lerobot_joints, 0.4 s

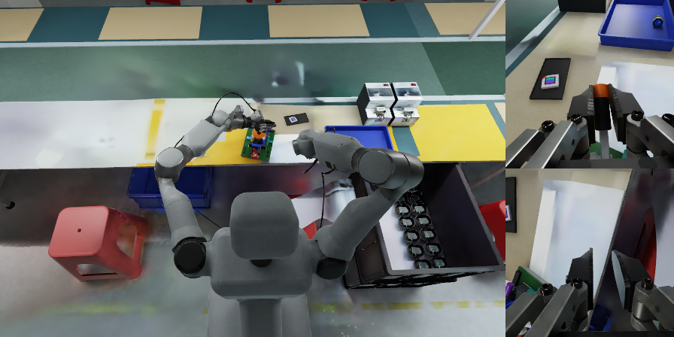R joints -87 -70 46 114 -121 26 28, 508 -241 172, 41 -15 -90, -90 -24 -37, 20. L joints 154 70 -103 -51 -84 2 45, 692 -99 136, 22 -87 -44, -97 -25 2, 12. Camera -160 26 1257, 47 -1 -88, -2 -100 0
{"right_j1.pos": -86.9, "right_j2.pos": -70.0, "right_j3.pos": 46.3, "right_j4.pos": 114.3, "right_j5.pos": -121.4, "right_j6.pos": 26.3, "right_j7.pos": 28.5, "right_grip.pos": 20, "left_j1.pos": 153.7, "left_j2.pos": 69.8, "left_j3.pos": -102.7, "left_j4.pos": -51.5, "left_j5.pos": -83.6, "left_j6.pos": 2.1, "left_j7.pos": 44.5, "left_grip.pos": 12}

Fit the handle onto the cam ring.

{"right_j1.pos": -86.9, "right_j2.pos": -70.0, "right_j3.pos": 46.3, "right_j4.pos": 114.3, "right_j5.pos": -121.4, "right_j6.pos": 26.3, "right_j7.pos": 28.5, "right_grip.pos": 19, "left_j1.pos": 153.9, "left_j2.pos": 69.8, "left_j3.pos": -102.7, "left_j4.pos": -51.1, "left_j5.pos": -83.7, "left_j6.pos": 2.2, "left_j7.pos": 45.4, "left_grip.pos": 0}
